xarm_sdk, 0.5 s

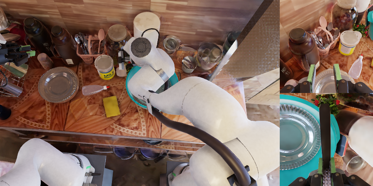R 505 -30 259, 37 -5 -93, 92 18 36, 14. L 464 483 360, 61 -56 -56, -67 -74 0, 35. Camera -15 -36 1150, 37 2 -93, 8 -100 1
right.set_servo_cartesian([504.6, -30.3, 258.8, 159.0, 6.5, 98.3])
right.set_gripper_position(132)
left.set_servo_cartesian([464.4, 482.7, 360.0, 179.6, -56.1, -42.1])
left.set_gripper_position(328)

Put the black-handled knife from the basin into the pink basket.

right.set_servo_cartesian([530.4, 14.7, 281.1, 150.2, 26.2, 111.5])
right.set_gripper_position(4)
left.set_servo_cartesian([464.4, 482.7, 359.8, 179.6, -56.1, -42.1])
left.set_gripper_position(325)
